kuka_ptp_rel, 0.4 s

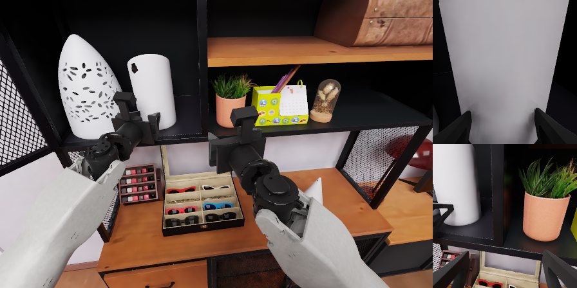R joints -28 -17 39 127 -42 -42 -42, 570 38 546, 94 33 -1, 33 -94 0, 69. L joints 22 39 -14 -113 48 28 -18, 705 255 522, 98 -18 1, -18 -98 0, 60. Torso joints -170. Base. Camera 153 59 813, 82 0 -58, 0 -100 1

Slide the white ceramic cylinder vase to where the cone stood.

R: GRIP(70.2)
L: PTP_REL {A1 3.80, A2 -1.63, A3 -2.40, A4 4.46, A5 -1.17, A6 -0.36, A7 1.22}
